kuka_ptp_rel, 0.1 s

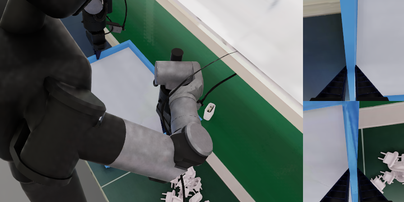R joints -56 -25 54 -86 -54 92 -22, 330 -51 57, -1 3 -100, -9 -100 -3, 18. L joints -39 82 -61 -91 82 60 73, 299 434 61, -1 3 -100, -9 -100 -3, 18. Camera -44 -566 955, 34 56 -75, 85 -52 0

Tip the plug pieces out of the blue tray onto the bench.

R: PTP_REL {A1 0.16, A2 0.26, A3 0.08, A4 0.60, A5 -0.28, A6 -0.01, A7 -0.32}
R: GRIP(0.0)
L: PTP_REL {A1 0.07, A2 -0.34, A3 -0.20, A4 0.33, A5 0.08, A6 0.34, A7 0.12}
L: GRIP(0.0)
